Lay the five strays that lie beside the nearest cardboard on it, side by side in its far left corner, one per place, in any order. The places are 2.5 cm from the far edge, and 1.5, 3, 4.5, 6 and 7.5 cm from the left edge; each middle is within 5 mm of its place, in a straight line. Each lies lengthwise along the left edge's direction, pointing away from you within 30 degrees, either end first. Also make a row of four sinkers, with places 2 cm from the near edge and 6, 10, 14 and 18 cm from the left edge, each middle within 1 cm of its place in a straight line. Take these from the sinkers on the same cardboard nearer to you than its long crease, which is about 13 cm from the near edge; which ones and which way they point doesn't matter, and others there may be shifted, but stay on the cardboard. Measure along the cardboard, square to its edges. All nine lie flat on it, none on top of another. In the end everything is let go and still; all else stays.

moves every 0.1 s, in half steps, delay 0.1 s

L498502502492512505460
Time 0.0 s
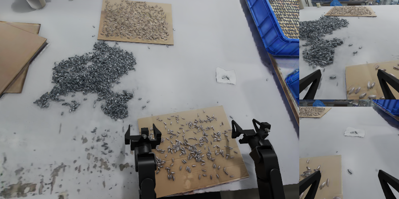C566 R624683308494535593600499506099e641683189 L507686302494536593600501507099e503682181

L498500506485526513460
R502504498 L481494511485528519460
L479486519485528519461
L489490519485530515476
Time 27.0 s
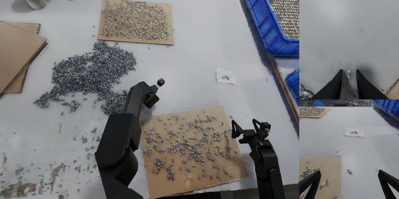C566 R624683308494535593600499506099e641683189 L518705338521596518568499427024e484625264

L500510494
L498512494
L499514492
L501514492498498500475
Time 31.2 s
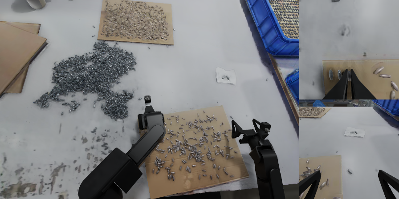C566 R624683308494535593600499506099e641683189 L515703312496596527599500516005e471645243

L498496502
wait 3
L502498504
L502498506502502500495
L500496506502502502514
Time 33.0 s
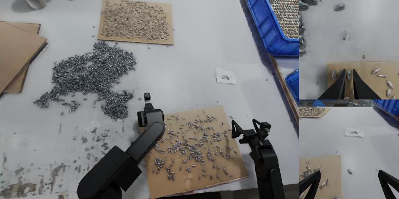C566 R624683308494535593600499506099e641683189 L515699314496596527599500517017e471642245

L481480573490480497514
L489482579492484495500
L487488569492484497500
L479498567490482497500
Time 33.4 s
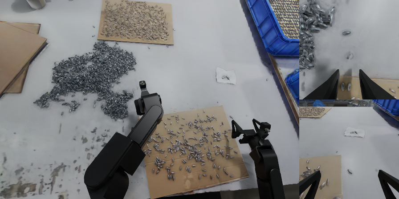C566 R624683308494535593600499506099e641683189 L511696326494598521596500526035e476637253

L481504573490482495500e556460556
L481502569490482497500e560458556
L478500561490482501500
L483510545490482499500
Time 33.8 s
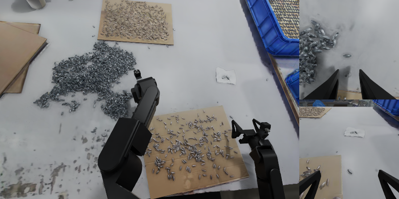C566 R624683308494535593600499506099e641683189 L508696339496599514593499536035e486631262

L490514533490482497500
L493516512494488498500
L496516498496494500500
L505520492
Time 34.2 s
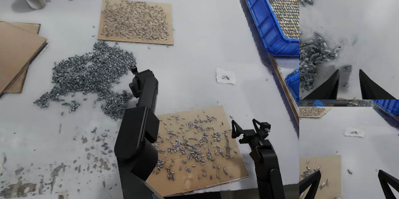C566 R624683308494535593600499506099e641683189 L506698345495599510590501543035e496626268

L503520490
L507522488
L507524488
L507522488
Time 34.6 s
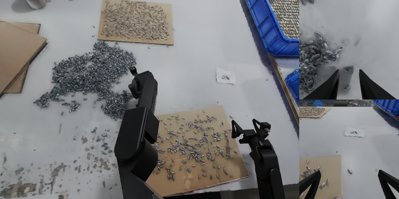C566 R624683308494535593600499506099e641683189 L505700344494599510590501543035e496627268

L509522489
L509518491
L509512493
L508508495
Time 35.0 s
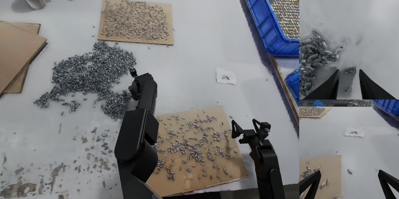C566 R624683308494535593600499506099e641683189 L505702343494599509590502543035e496628268

L508506497
L508508495
L506508494
L506506496
L504504498
hold
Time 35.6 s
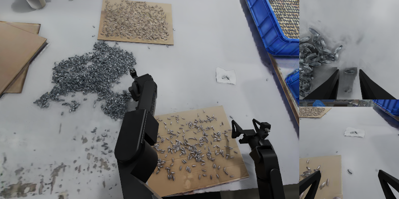C566 R624683308494535593600499506099e641683189 L505703342495599509590501544035e496629267

L506500500
L504500500
L504500500
hold
L506506498500500498500
L510512497502502498500
L507516492
L503518490
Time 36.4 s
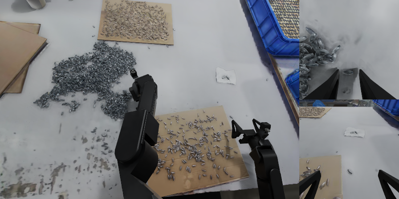C566 R624683308494535593600499506099e641683189 L506704342495599510590500544035e496629267

L498512494
L498510496
L498510494
L496512494
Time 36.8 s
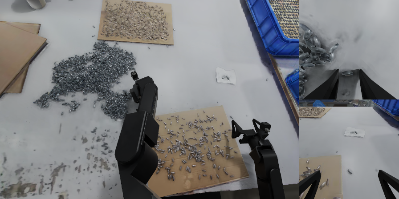C566 R624683308494535593600499506099e641683189 L507705341496599510590500543035e496630267

L498512494498500500473
L497512492498500500473
L501510492498502500485
L501512492498502500493
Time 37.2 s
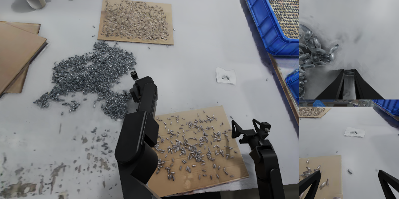C566 R624683308494535593600499506099e641683189 L507705342496599510590499543017e496630267

L499512492498500500493
L499512492498500500493
L498488502
L497466512
L499464508500516502490
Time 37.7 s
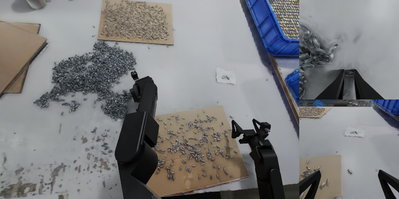C566 R624683308494535593600499506099e641683189 L507705341497600509590499543017e495630266

L500466506504530502490
L496466500506538502490
L483472491504536504490
L485482481504536506490
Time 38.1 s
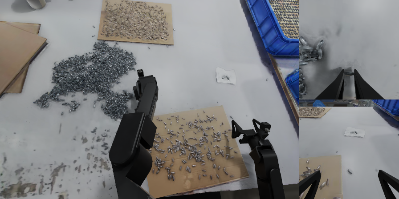C566 R624683308494535593600499506099e641683189 L511701340501600509597497523017e491630265

L497480482504538504490
L501476484504538504490
L497474486506536504490
L495478484504538504490
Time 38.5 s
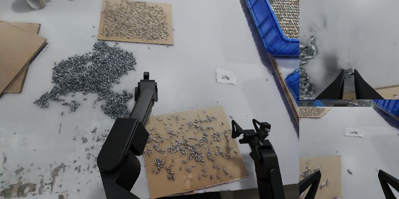C566 R624683308494535593600499506099e641683189 L513700336503599509600497496017e484630261

L491482481502536504490
L491484481504534504490
L493482482504536504490
L493486482504536504490
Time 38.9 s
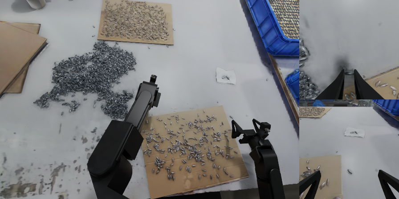C566 R624683308494535593600499506099e641683189 L516698331507599509595496469017e478629259

L493486484504536506490
L491486483504536506490e476470498
L491484485504536504490e478466501
L489478489504536504490
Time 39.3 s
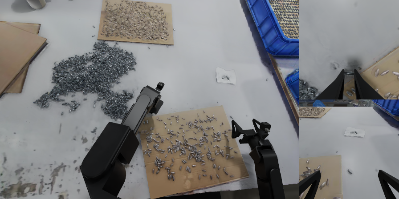C566 R624683308494535593600499506099e641683189 L518700324508600506583497444017e475628257

L492470497508534503490
L494474494506534504490
L491478489506534506490
L490478493506534504490
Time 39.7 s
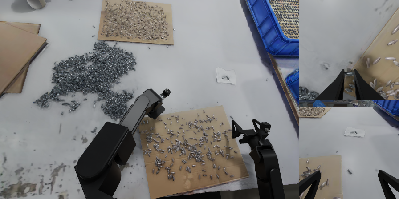C566 R624683308494535593600499506099e641683189 L520699319510599504565496424017e473625257

L490478493506536504490
L488480495508534505490
L490482493506534504490
L486482497506536504490
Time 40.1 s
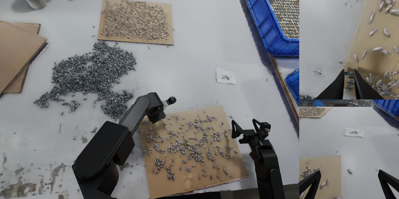C566 R624683308494535593600499506099e641683189 L523699315512599502542496410017e472623258

L488480503506534504490
L480490507506516504490
L477500510506502504490
L476508504504498506490
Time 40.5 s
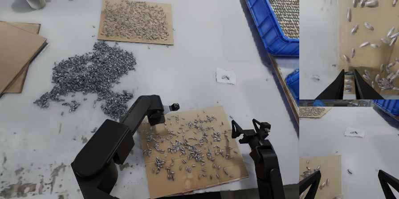C566 R624683308494535593600499506099e641683189 L524699312513599501524498403017e472621259

L474504506504498506490
L476506500
L474508500
L474510498
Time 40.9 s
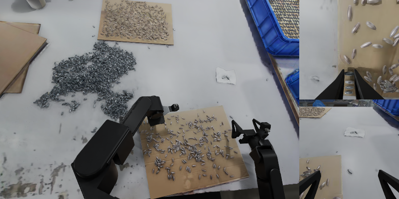C566 R624683308494535593600499506099e641683189 L524701312513599502523499403017e472622258

L474508500
L474506500
L474504502
L474500504
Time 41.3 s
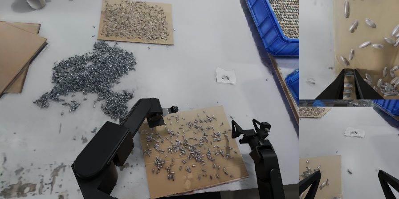C566 R624683308494535593600499506099e641683189 L523703311513599502523499403017e472623258

L476498504
L476496506
L476496506
L476496506
L476496506
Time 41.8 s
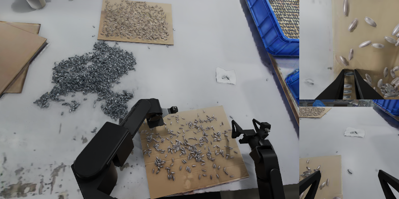C566 R624683308494535593600499506099e641683189 L523703311512599502523499403017e472623258

L484494507
L490494505
L494498504
L494498504
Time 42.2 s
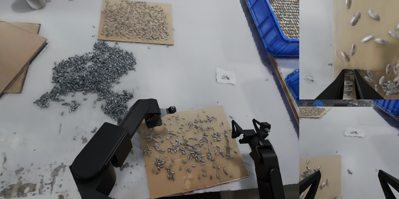C566 R624683308494535593600499506099e641683189 L521704311511599502524499403017e471623257

L498498502
hold
hold
R500500504497486492460 L492500501498498504490
R498502506493474482460 L486500499498494506490
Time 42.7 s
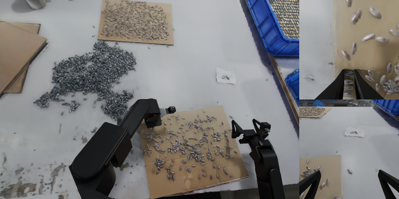C566 R623683308493536593600499508092e642682189 L520704311510599502524500403017e471623257

R511500511494470476460 L492500501498494504514
R507496516493470478469 L500500498498498500514
R503500518491470477485 L506500498498500498511
R503504516491468477500 L506500498
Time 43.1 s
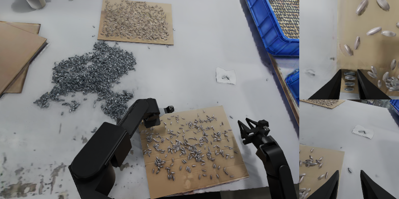C566 R623683309479543588594485529034e655678193 L518704311507600502526500404028e471622257

R507506516491468477500 L506492502
R509506519491470477500 L506486506
R507506518491470477500 L503476514
R507506516491470477500 L505468518
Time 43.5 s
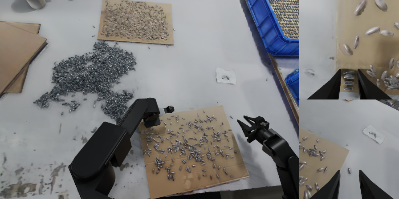C566 R622684311466552579582474552032e667672202 L518703311507600501527499404028e471622257

R511508517491472477500 L519470491502490498495
R511508517491472477500 L528476466502480496495
R509508517491474479500 L546478435503488492500
R511506517493478482500 L554488419499492492500
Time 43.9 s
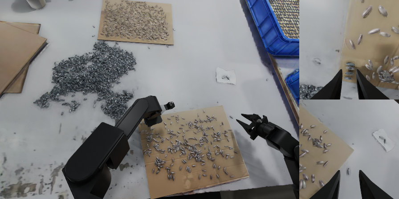C566 R621685313459561567563466570032e676665212 L518697310505600504538502408024e467621255

R511506513493482484500 L557488422499494492500
R511506511493482485500 L555484430501492492500
R509506513493480484500 L553482427501490492500
R513506515493482484500 L549486429500492494500
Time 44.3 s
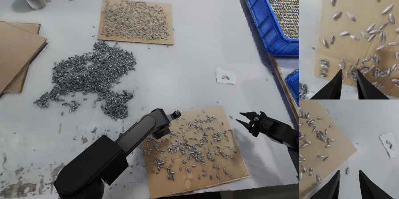C566 R621687314456569557547464580032e679659220 L525695297505600505548501412024e463625249

R513502515495482486500 L549490427500494494500e491508487
R513506513493480484500 L549490429502490494500e495506492
R513506513493482484500 L541494427500494496500
R513504517495484484500 L545492429500494494500
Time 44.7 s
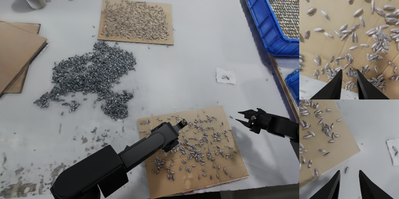C566 R620688315455576547530463588032e681654228 L532694285507600506558501418024e461627246

R513506513493482484500 L543502421498490496500
R517506513495482484500 L545502423498492496500e510518501
R519506517495480482500 L549500427498492494500e515514509
R519510515491474477500 L545498433498490494500
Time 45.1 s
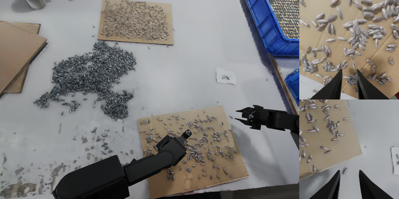C566 R620688316456582537512465593032e681649236 L536695272505600506567501426024e461631244

R517508521492474475500 L541508453501496492500
R514506523491474477500 L535528458498504494500
R505508518491472477500 L520532471e515506511
R499510516491472477500 L519524479e515496517
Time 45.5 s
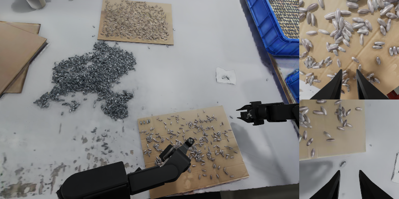C566 R623690318464590524487470594032e679640247 L539698265506599508571501430024e463634244

R487508515491470481500e479432569 L515508489498506498500
R489510515491468479500e475422572 L518494503
R509510517492468471500 L516492505
R507510515490472475500 L514492503
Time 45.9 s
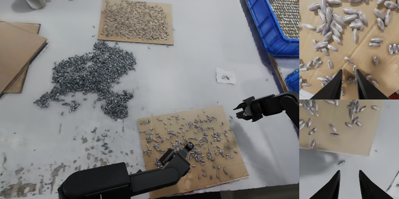C566 R623692320474596511461479590032e675628259 L540701263506600507570500429024e464634245

R491512513491470477500 L514492503e511484521
R491510513491468477500 L516492505e510482523
R497506514494468476500e440428558 L510494505
R503504514494468474500e436430552 L510500497
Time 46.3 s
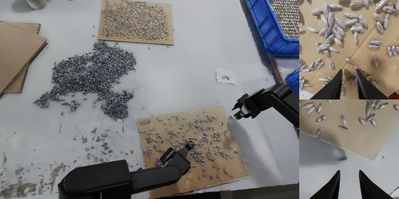C566 R623695322487599500440492580032e668616270 L541700264507599507570500428024e465631247

R504508504495482484500 L504500498
R502516502501494492500
R499520492 L502500496e505486512
R501524490 Le505484514
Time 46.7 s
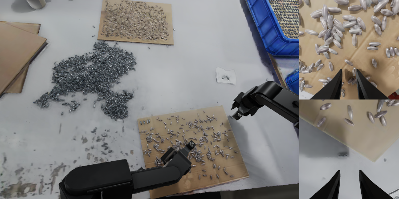C566 R623695323496600498431499572032e661609275 L541700264508599507570500429024e465631248

R503524488
R503522490 L502496502
R503522490
R503524488
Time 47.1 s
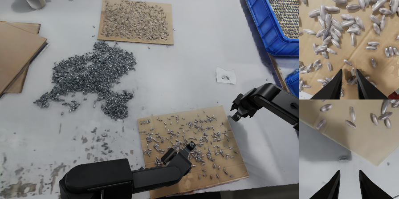C566 R623698322496600498431499572032e661611275 L541700263507599507570500428024e466630249

R503520490e496500502
R500510494e496494504
R510504499
R503494508
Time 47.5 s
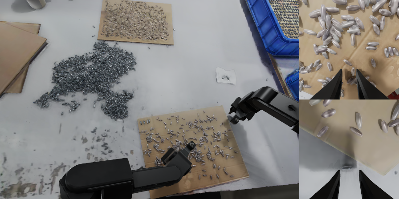C566 R623702319495600496431500572032e661612275 L541700263508599507570500428024e466630249

R503494508
R503494508
R502496506
hold
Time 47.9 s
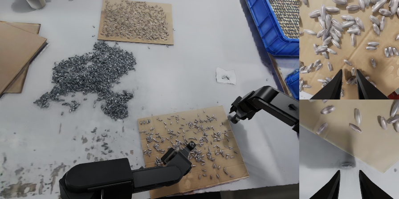C566 R623701320496600496431500572032e661611275 L541700263508599507570500428024e466630249

hold
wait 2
R498504498 L501508492
R498510496 L503514486
R499516492 L503518484
